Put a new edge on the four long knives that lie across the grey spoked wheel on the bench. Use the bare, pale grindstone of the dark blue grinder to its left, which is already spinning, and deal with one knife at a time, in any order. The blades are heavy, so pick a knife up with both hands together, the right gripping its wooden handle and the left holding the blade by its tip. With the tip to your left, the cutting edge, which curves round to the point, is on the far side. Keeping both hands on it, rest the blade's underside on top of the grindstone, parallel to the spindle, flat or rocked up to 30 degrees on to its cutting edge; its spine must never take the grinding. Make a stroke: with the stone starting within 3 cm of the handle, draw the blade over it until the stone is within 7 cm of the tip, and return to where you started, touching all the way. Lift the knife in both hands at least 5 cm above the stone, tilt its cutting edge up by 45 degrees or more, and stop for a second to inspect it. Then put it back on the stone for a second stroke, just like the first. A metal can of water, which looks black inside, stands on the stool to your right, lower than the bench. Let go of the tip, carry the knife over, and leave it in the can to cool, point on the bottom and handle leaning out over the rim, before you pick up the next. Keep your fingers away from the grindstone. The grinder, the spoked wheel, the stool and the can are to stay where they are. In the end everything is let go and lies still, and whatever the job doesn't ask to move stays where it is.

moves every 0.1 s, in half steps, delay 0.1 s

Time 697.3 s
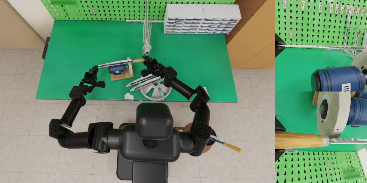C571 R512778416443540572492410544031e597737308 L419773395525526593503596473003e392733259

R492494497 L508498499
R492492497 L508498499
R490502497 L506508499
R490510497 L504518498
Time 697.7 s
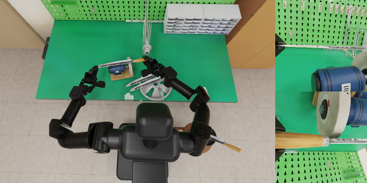C571 R512778417443540572493410544031e597737308 L419773395525525593503596473003e392733259

R492516497 L502522498
R494514497 L504518498
R496508500 L504512498
R496506500 L506510499
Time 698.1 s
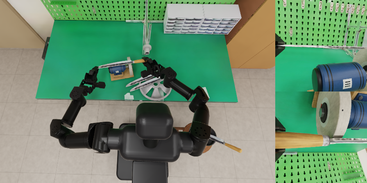C571 R511781416443539572493410544031e596738308 L418776395526525593504596473003e393735260

R504506500 L512510499
R512506501 L520510500
R530506503 L536510503
R544506506500502498490 L550510505
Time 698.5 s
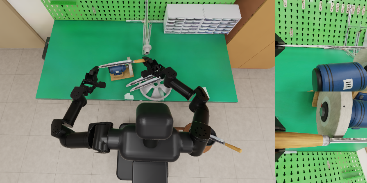C571 R513780417442538572493410543031e598737308 L420777396525525594503596474003e395737260

R561506512 L566510506498504496498
R571506513498500496490 L575510509
R579504515 L583510510
R583504518498502496490 L587508510
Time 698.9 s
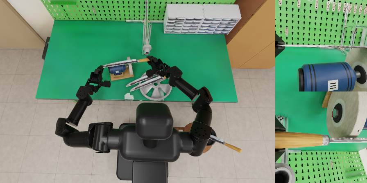C571 R524780419442539572492410542031e602736307 L431778398525525593504596473003e398741262

R559506512 L562506506500504496498
R559504512500502496490 L562506506
R565502512 L567508510
R557502513 L560508506
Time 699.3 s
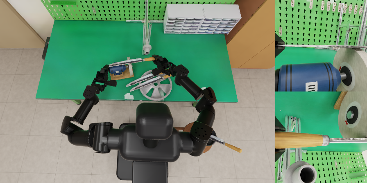C571 R536780421443539572491410542031e606734306 L443778400526524594505596474003e403747265

R555502513 L560506506498502496498
R563500512500502496490 L567508510
R557500511 L562508506
R555498511 L562508506498504496498
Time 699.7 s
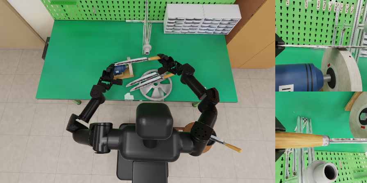C571 R546780424444540573490410542031e609732305 L453778402527524593506596474003e409752269

R561496514 L567508510
R553498511 L560506506
R553496513500502496490 L560506506500502496498
R561494514 L566508508
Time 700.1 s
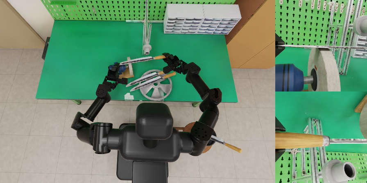C571 R555779425444541572489410542031e611730306 L462779405527523594507596474003e415755272

R567492514 L571506509
R557494513 L562506506
R537494510 L540506504
R525494508 L528506503
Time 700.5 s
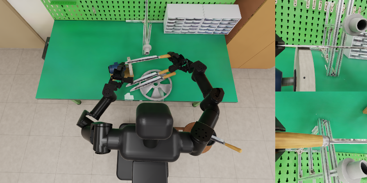C571 R566779427445542572488410542031e611728307 L473779406527522594508596475003e420758275

R510496505 L514506501
R504496504 L508506499
R492496501 L496506496
R484498499 L488506495
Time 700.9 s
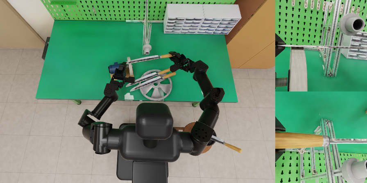C571 R567779428445542573488410542031e610727307 L474779407528522594508596475003e421758276

R469500493 L473506491
R457502490 L463506488
R439502486 L445506485
R429504483 L433506484
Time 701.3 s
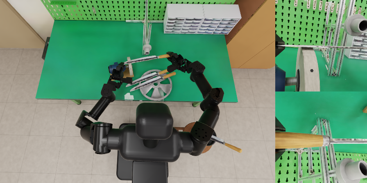C571 R560779427446541573488410542031e611729306 L467779405528522593508596475003e416756273

R423504481500496504490e489526491 L425506481498500504498
R423506481e485528493 L425506481
R447506487 L447506487
R445504487 L447506487
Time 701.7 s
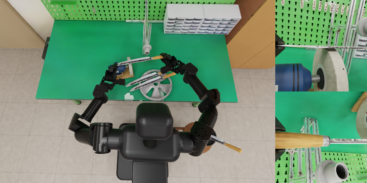C571 R547780424444541572489410542031e609733305 L454778402528523593507596474003e409751268

R437504486498500502490 L441504484
R443504487 L451506489498498504498
R445504485 L453506490
R437506484500500502490 L445504485
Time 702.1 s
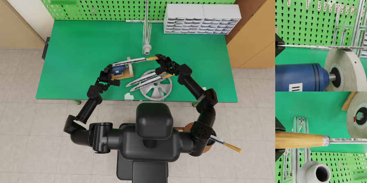C571 R538780422445541573490410543031e606735305 L445778400528523593507596474003e404747265

R441504484 L449506487
R439506482 L449506487498500504498
R433506482 L443504485
R439506482500496502490 L447504489
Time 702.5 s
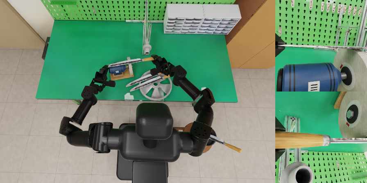C571 R527780420445540573491410543031e603737306 L434777398528524593506596474003e399743263

R447506483 L457504490
R453506486498498502490 L461502488498500502498
R449506483 L457504488
R465506487 L473504491
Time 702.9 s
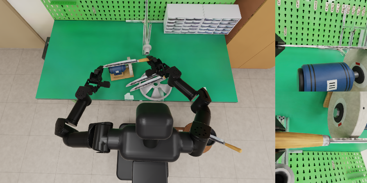C571 R518780418444539573492410543031e599739306 L426777396527524593505596474003e396739261

R471506489 L479506492
R473506489 L479504492
R473506489 L478504494
R479506490 L484504495
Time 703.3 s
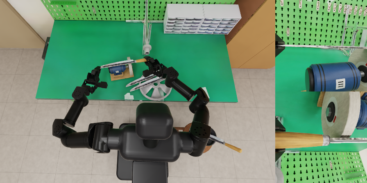C571 R514780418443539573492410543031e597739307 L422777395527525593504596473003e395737260

R481506490 L486504495
R481508490 L486504495
R481508490 L486504495
R483508492 L488504497
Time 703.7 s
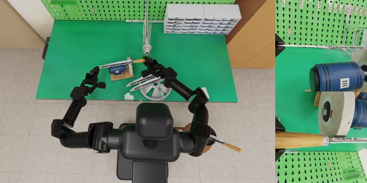C571 R512780417443539573492410543031e595740307 L419777395527525593504596473003e394736260

R489508493 L492504497
R493508493 L498504498
R497508494 L500504498
R497508494 L500504498
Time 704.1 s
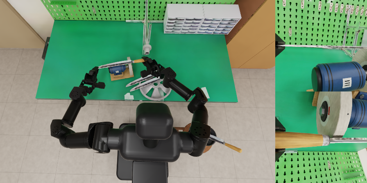C571 R511780417443539573492410542031e595740307 L418777395527525593504596473003e393735259

R497508494 L502504498
R499508494 L502504498
R499508494 L502504498
R499508494
R499508494
R499508494
R499508494
R498508496
R498508496
R499508494
R501494492502500502490 L500488496502500502498
R501480488 L501472492504500502498
R507448467518500504490 L507442471520502504498
R513420451531500507490 L512418453533502507498
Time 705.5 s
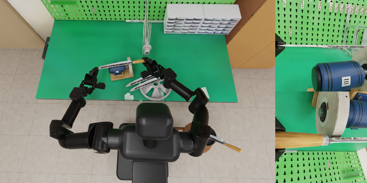C571 R511775414443534575494408538031e600740304 L419772392526520594503598478003e393734257

R556426437530504501490 L553444453530506501498
R595434435527508492490 L590472462527508492498
R620438439523510486490 L615488475524510484498
R626442444519510486490 L622498485520512482498
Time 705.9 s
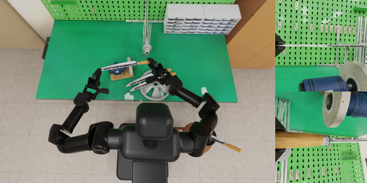C571 R527761402447521582491402519031e617738293 L433766384530501595505600497003e395737251

R629442448516510483490 L627500494518512482498
R631442450516510481490 L633500496518512480498
R628444446516512481490 L635504495516512479528
R628448440514512481490e573430408 L635506491514512479528
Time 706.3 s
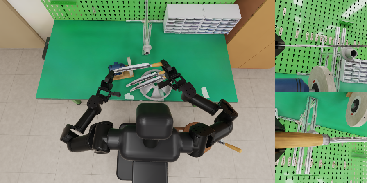C571 R552750391456518588480402510031e635727278 L460768381538487592518598507007e405750252

R625456429510512481490 L615514479512510479522
R631458426510514481490 L596522467510510481507
R624466415508512483490 L567538448507510485500
R621468409506512482490 L550548434505508484500
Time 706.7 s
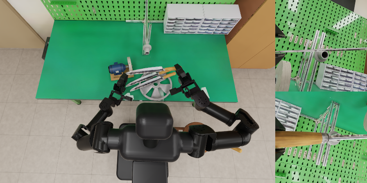C571 R575742376464516592470405505031e645708260 L481772373543474587532594512029e415759252

R614474402504514482490 L528550436494498495500
R610480398502514482490 L519544444486492505500
R607486391500512484490 L509538445479486508500
R607486389500514484490 L503544444475482510500
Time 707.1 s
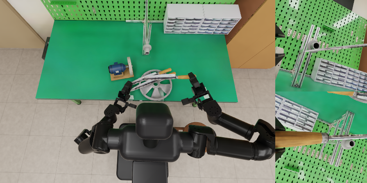C571 R596738356472517595462408505031e645681242 L487783361540483590530595505029e419760243

R603488387499514486490 L497542449473480510500
R599488385499514488490 L492540459471480509500
R599492383499514488490e425396447 L489538465473480510500
R598494381499514488490e425410461 L487538467473480510500
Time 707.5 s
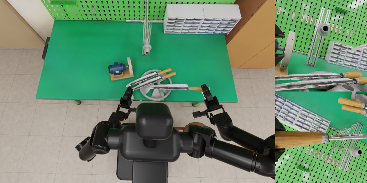C571 R614735333481517597456411507031e634658228 L486792352528505596522597489029e423760233

R596500378495514489490 L487546469473480510500
R598500377495514489490 L489552471475480510500
R596498376495514487490 L494554479481486508500
R594500374495516487490 L495554487485490507500
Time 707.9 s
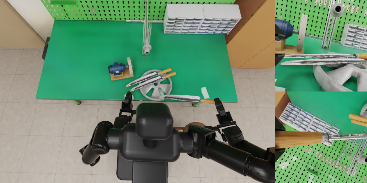C571 R631735309489520597451413512031e622646222 L485802346515524596518595473029e429761228

R594500376495516487490 L492540495491492505500
R594500376495516487490 L494522499496494502500
R594502376495514487490 L494508503
R594504378493514487490 L491502505
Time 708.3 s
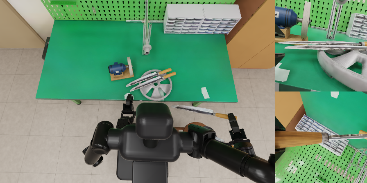C571 R648735285500522597447417519031e618643220 L485808344512529595518593469029e432763227

R593506382493516485490 L491500507
R591506384494516483490 L491498507
R593510388492516481490e500530456 L491498507
R595514390492516481490e501536450 L491498507
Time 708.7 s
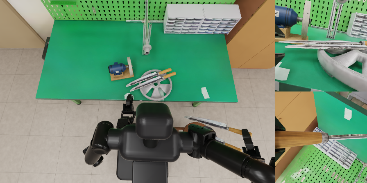C571 R666737262512528595441425529031e619647215 L485808344512529595518593469029e432763227

R594518398492518479490 L491498505
R595524406490518477490 L494498503
R594530418488518477490
R591534426486518477490e513552467
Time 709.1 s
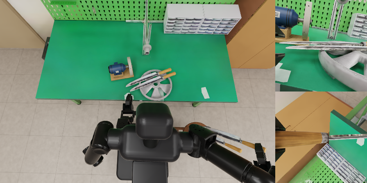C571 R685742243528532591435437542031e621655208 L484808345511529595517594469029e432763227

R576532443488514479490e509546469
R564526456492512481490
R543518474493508489490
R528510483497506494490
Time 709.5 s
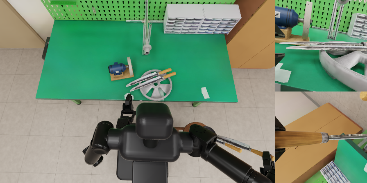C571 R697748234539535585433447552031e624662204 L484808345511529595517594470029e432763227

R515502489498504496490
R509498493
R504496496
R504494496
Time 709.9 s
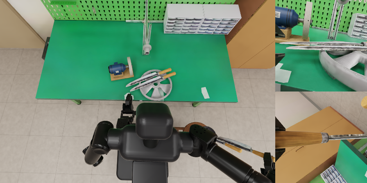C571 R699749233540535584433448554031e624664204 L484808345511529595517594470029e432763227

R504494496
R504494496
R504496498
R502496498
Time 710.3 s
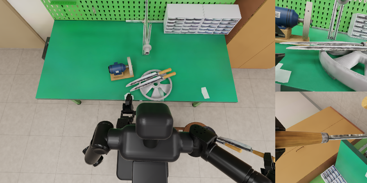C571 R699749233541535584433449554031e624664204 L484808345511529595517594470029e432763227

hold
hold
hold
hold
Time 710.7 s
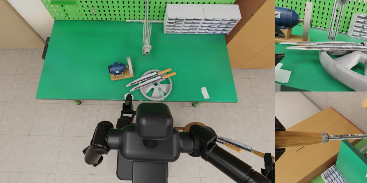C571 R699749233541535584433449554031e624664204 L484808345511529595517594470029e432763227

hold
hold
hold
hold
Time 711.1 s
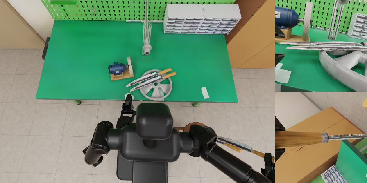C571 R699749233541535584433449554031e624664204 L484808345511529595517594470029e432763227

hold
hold
hold
hold
